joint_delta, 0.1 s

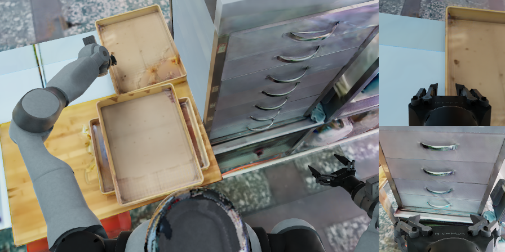R joints -109 65 85 112 14 -26 -66, 295 -460 147, 74 31 -59, 38 -93 -2, 102. L joints 160 60 -80 -48 -152 22 -25, 754 320 55, 49 6 -87, 31 -94 11, 39. Camera 1 13 1232, 37 -2 -93, -3 -100 1

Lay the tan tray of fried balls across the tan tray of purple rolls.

L522535497584495549519501
